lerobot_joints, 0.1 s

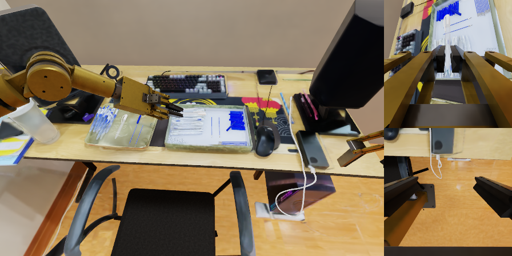R joints -48 41 86 -100 58 134 29, 433 -451 141, 1 3 -100, 1 -100 -3, 91. L joints 25 78 -28 -56 -65 50 49, 641 37 94, 34 -63 -70, -90 -1 -43, 9. Camera 201 -53 558, 62 6 -78, 7 -100 -3
{"right_j1.pos": -47.6, "right_j2.pos": 41.4, "right_j3.pos": 86.3, "right_j4.pos": -99.7, "right_j5.pos": 57.7, "right_j6.pos": 134.4, "right_j7.pos": 28.6, "right_grip.pos": 100, "left_j1.pos": 24.9, "left_j2.pos": 78.4, "left_j3.pos": -28.2, "left_j4.pos": -56.3, "left_j5.pos": -64.7, "left_j6.pos": 49.5, "left_j7.pos": 48.6, "left_grip.pos": 10}

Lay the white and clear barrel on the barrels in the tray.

{"right_j1.pos": -47.6, "right_j2.pos": 41.4, "right_j3.pos": 86.3, "right_j4.pos": -99.7, "right_j5.pos": 57.7, "right_j6.pos": 134.4, "right_j7.pos": 28.6, "right_grip.pos": 100, "left_j1.pos": 23.4, "left_j2.pos": 77.2, "left_j3.pos": -26.4, "left_j4.pos": -54.6, "left_j5.pos": -69.1, "left_j6.pos": 47.5, "left_j7.pos": 52.8, "left_grip.pos": 5}
